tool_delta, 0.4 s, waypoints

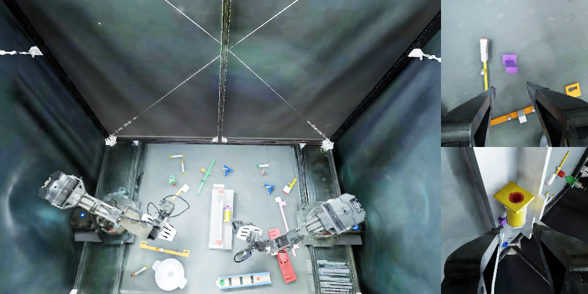R 91 1160 216, -60 58 55, -71 -70 -2, 30. L -212 1141 183, 13 96 24, 90 -1 -45, 33. Camera 1244, 2 89 45, 100 -2 0

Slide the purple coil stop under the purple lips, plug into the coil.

R500500500500500500499 L505502498507493447499
